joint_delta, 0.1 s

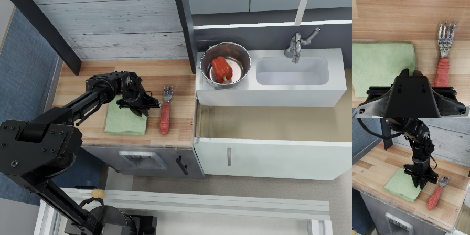R joints -5 12 32 1 42 -8, 282 -29 26, 0 -2 -100, 1 -100 2, 9. Camera -8 -248 704, 37 18 -91, 7 -98 -17

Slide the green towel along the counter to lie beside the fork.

R493507499507497493517
